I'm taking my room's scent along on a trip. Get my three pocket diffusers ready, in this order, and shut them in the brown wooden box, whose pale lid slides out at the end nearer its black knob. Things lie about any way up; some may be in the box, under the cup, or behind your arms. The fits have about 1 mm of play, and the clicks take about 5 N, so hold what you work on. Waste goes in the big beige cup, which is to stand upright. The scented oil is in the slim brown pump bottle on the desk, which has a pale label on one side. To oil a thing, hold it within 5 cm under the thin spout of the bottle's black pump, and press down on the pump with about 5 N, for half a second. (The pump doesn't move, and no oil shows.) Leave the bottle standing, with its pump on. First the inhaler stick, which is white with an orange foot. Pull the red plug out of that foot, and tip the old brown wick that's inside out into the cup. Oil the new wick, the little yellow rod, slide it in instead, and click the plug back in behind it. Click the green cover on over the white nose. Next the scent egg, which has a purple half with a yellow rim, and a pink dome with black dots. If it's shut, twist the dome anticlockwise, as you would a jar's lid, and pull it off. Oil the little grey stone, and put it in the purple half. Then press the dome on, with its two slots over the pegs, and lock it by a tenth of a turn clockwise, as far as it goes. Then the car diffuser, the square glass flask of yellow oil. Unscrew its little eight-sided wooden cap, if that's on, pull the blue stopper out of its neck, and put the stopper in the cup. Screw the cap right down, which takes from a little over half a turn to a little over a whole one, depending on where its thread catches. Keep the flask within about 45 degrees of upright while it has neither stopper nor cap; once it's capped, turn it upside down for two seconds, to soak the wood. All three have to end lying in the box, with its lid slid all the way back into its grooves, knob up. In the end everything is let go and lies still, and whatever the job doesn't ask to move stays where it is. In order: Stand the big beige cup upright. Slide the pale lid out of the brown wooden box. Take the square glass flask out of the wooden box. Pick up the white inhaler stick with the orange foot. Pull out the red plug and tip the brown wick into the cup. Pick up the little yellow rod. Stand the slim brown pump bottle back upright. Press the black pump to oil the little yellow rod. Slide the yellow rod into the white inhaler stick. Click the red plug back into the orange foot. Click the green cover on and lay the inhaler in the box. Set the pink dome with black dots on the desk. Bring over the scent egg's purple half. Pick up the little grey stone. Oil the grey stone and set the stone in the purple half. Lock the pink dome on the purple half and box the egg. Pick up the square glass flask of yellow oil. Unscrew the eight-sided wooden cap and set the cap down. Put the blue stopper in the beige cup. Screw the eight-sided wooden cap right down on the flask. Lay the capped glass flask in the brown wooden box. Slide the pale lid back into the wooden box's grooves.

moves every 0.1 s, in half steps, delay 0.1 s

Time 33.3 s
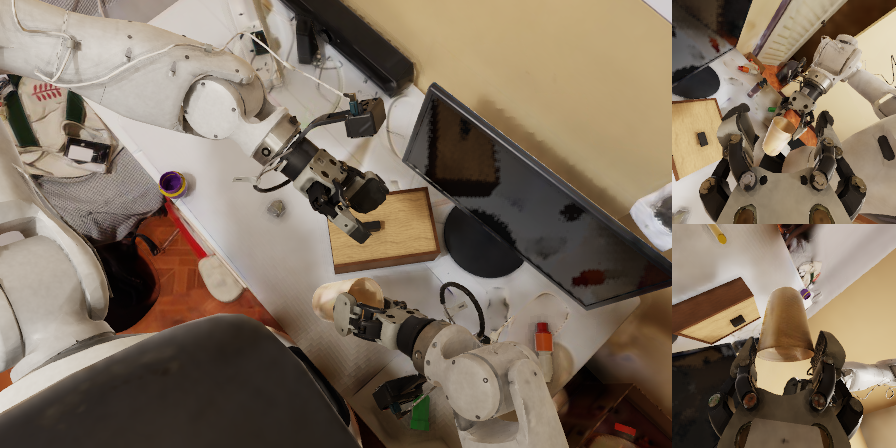C574 R497704280441568543420443480081e553665175 L507672302576530443475432431083e391612338

R479522504500494486490e514464523
R480522502499494487490e516454526
R484522501499492484490
R487516501500496489490
R483516502502496490490
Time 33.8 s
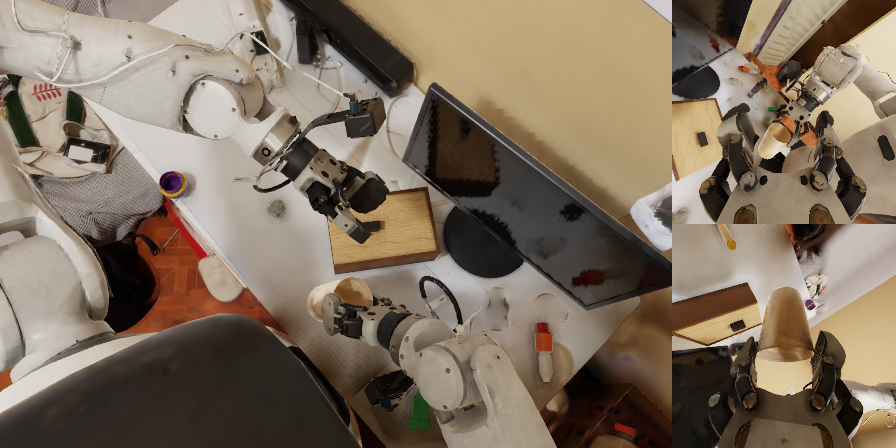C574 R493710281447575540415453476081e555659181 L507672302576530443475432431083e391612338

R484520504500494489490e509460530
R480522502499492487490e509450538
R489522503500494483490
R486524505499494484490
R484516501499494490490e501466533
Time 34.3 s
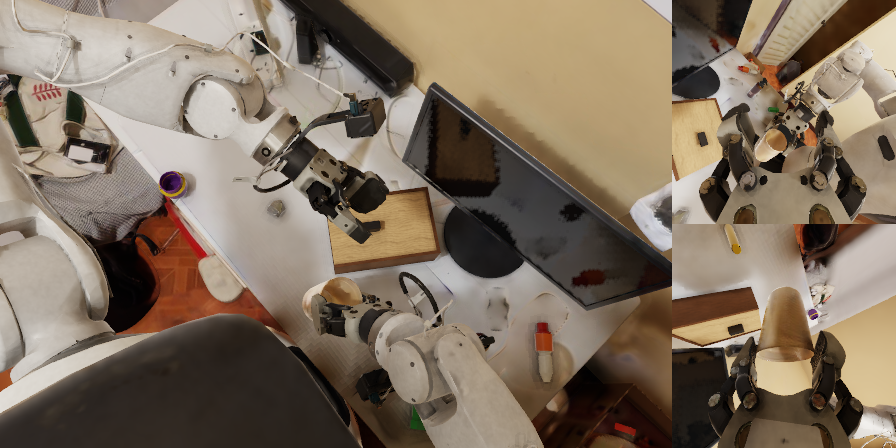C574 R489715282454580538412463472081e556653188 L507672302576530443475432431083e391612338

R486516503500494489490e501456535
R491522503500494486490
R483524502500494486490
R482524504500494486490e491466545
R482522504500494486490e489454549
